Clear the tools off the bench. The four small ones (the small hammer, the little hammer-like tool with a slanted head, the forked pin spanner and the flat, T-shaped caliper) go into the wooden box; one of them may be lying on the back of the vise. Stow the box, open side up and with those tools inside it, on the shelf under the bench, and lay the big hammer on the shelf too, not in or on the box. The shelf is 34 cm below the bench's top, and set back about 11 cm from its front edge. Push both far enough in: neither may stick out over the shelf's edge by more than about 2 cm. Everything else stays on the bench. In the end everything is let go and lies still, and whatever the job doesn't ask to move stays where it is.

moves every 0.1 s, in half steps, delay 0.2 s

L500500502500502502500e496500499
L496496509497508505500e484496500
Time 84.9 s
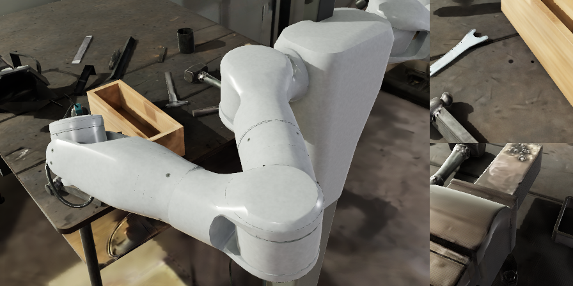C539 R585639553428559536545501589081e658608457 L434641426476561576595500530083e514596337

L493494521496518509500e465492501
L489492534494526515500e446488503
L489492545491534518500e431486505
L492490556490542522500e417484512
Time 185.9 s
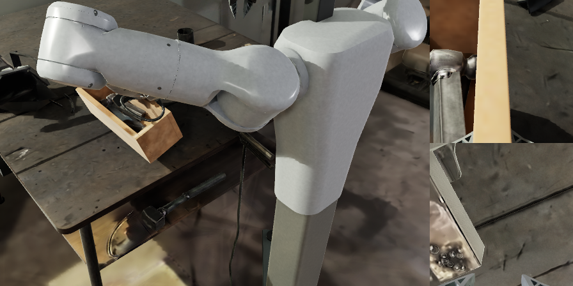C539 R518629565495598517403500475023e589547524 L443658508468563571572468561014e447571401

L494476515505500503490
L496474516507502504490
L495478513505502503490
L496488507
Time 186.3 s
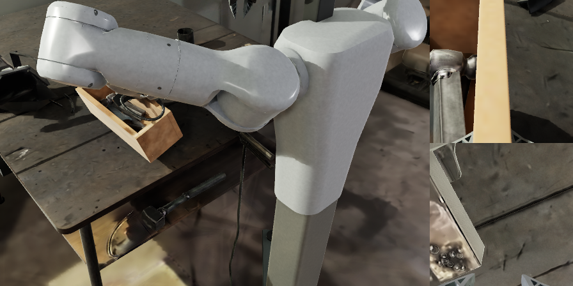C539 R518629565495598517403500475023e589547524 L443657509468562572573468560014e447570401

L497494503
hold
hold
hold
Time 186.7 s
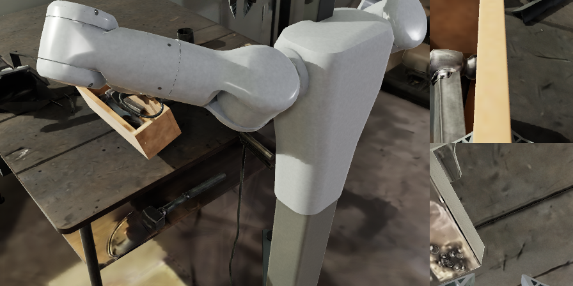C539 R518629565495598517403500475023e589547524 L443655510468561573574468560014e447569401

hold
L502498500e500500500
L505496503501506502490e502494500
L513494505505514505490e504486499
L520492503504522507490e508480500
L526492496504526509490e511472497
L531490491505532512490e516468496
L537490485505536512490e518462494
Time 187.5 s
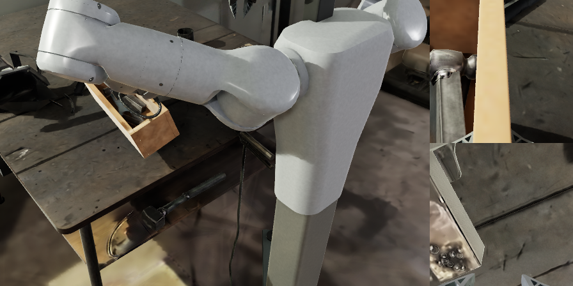C539 R518629565495598517403500475023e589547524 L446653511476557579583469547014e449566400

L540492473502538509490e522458493
L543494459500540508490e525456490
L545498445498542508490e529454485
L545502429494540507490e534454482
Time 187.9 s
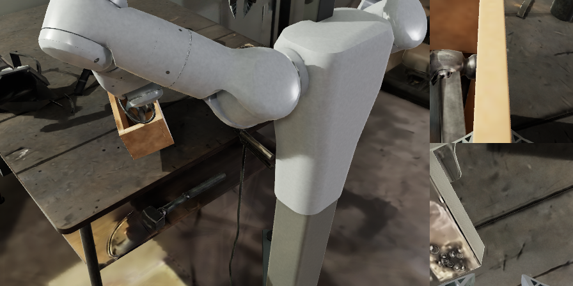C539 R518629565495598517403500475023e589547524 L456651507497553585595474519014e453559399

L544502414493540504490e536454478
L545500402492538500490e539456475
L542500391488536497490e542458473
L539498386487532495490e545460470
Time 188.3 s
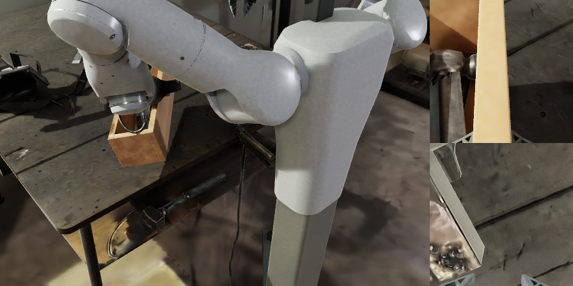C539 R518629565495598517403500475023e589547524 L468651490523557579597477488014e460550394

L540494382485528492490e547464469
L540490382486524490490e547468469
L539488386486520488490e545472470
L537486394488518489490e542478471
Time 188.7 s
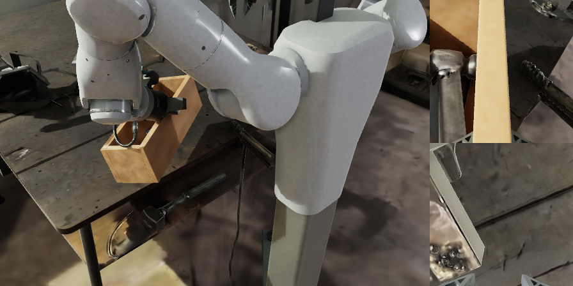C539 R518629565495598517403500475023e589547524 L478649467544562565590471467014e468543389

L536484406489514487490e538482472
L535484420491510487490e533486475
L529486435493506488490e528490480
L522488454494502490490e520492486
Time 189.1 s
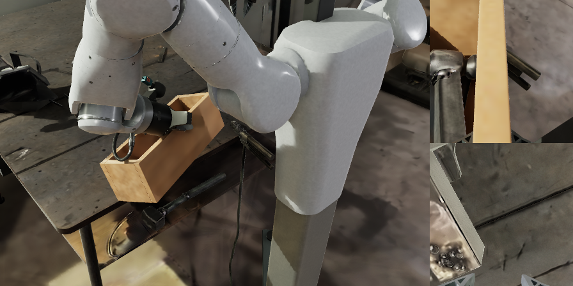C539 R518629565495598517403500475023e589547524 L487646445559562552581461456014e476539383

L515494475496498493490e512496493
L509498490e504498499
L505500497
L505500497
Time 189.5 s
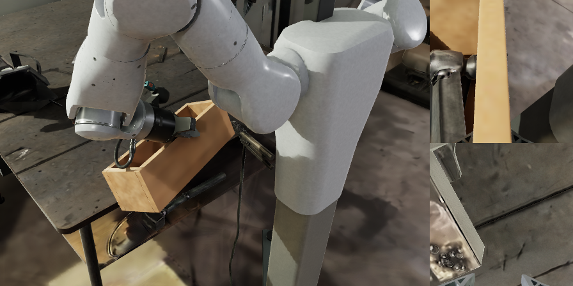C539 R518629565495598517403500475023e589547524 L489644441561562550579458456014e479538381

L505500497
L504500499
L504500499
L503506497499500498490e493504502
L499520489499506498490e475516500
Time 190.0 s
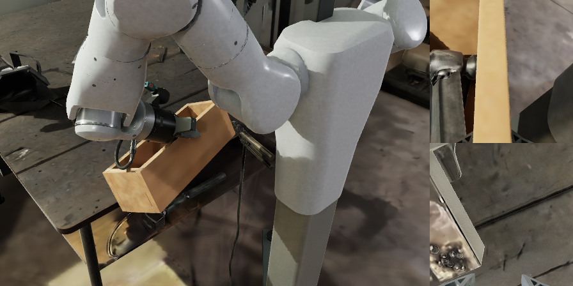C539 R518629565495598517403500475023e589547524 L489644440561561550579457456014e477539381

L494542484500514498490e452536496
L490562481500518498490e432558493
L492582475501522496490e422580489
L493600471503522497490e420600484
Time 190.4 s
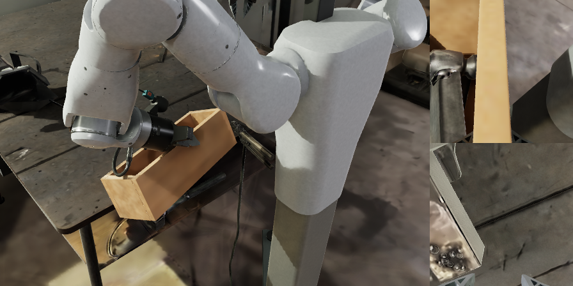C539 R518629565495598517403500475023e589547524 L488652437565562544575457449014e471546380

L496616468505518495490e425618477
L503628462505514495490e439632470
L514638454505510497490e460638463
L523640448503506497490e482638458
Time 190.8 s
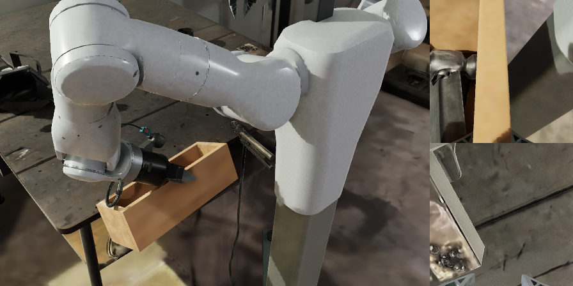C539 R518629565495598517403500475023e589547524 L486679428572561534565458437014e457570374

L536634441e502632453
L543626435499498498490e520618452
L550610434497496497490e532600454
L548590440495494497490e535578461
